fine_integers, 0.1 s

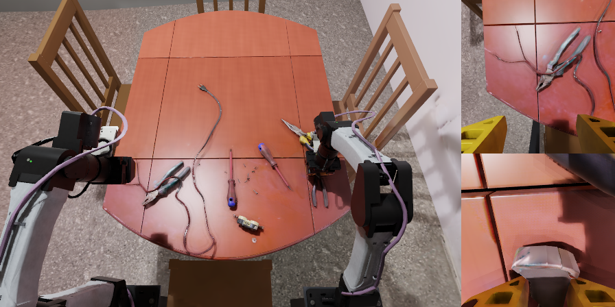R 393 -287 15, -2 -1 -100, -2 -100 1, 26. L 283 281 264, 40 0 -92, 0 -100 0, 52. Camera -8 -20 876, 48 3 -88, 1 -100 -3
39264,-28746,1530,31350,-314,-368,2601,28303,28142,26437,30718,2,6439,5231

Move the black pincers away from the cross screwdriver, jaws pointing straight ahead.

39252,-28956,1524,31449,-554,-221,1576,28332,28138,26451,30718,2,6441,5314
